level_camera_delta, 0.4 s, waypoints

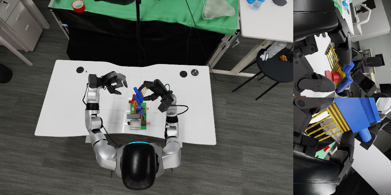R -28 768 313, -92 35 -16, -37 -75 54, 48, tips 2 56 135, -1 114 130, -42 45 65. L -119 720 315, 74 17 -66, -67 33 -66, 35, tips 13 -63 127, 12 -107 133, -36 -43 61. Camera 1091, 0 93 36, 100 0 0

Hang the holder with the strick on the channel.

R497491485456460502452t500500500i500500500m500500500 L525470516523501524496t500500500m500500500
